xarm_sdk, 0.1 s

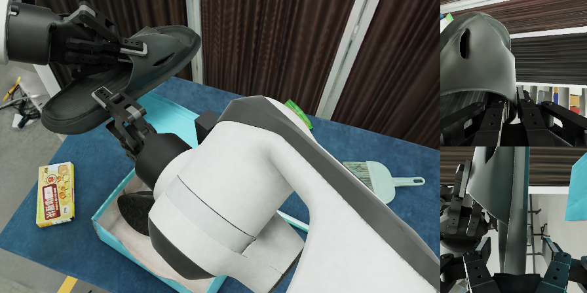R 355 283 400, 34 94 -8, -4 -8 -100, 60. L 435 286 449, 52 -77 -37, 16 -34 93, 9. Camera 109 -9 859, 48 23 -84, 43 -90 0
right.set_servo_cartesian([355.5, 283.4, 399.6, -94.8, 0.7, -20.2])
right.set_gripper_position(603)
left.set_servo_cartesian([435.0, 286.0, 448.7, 111.9, -3.4, 32.9])
left.set_gripper_position(91)

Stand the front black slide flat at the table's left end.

right.set_servo_cartesian([355.1, 281.0, 401.8, -94.7, 0.7, -20.3])
right.set_gripper_position(604)
left.set_servo_cartesian([435.1, 285.7, 448.4, 112.0, -3.3, 32.9])
left.set_gripper_position(0)
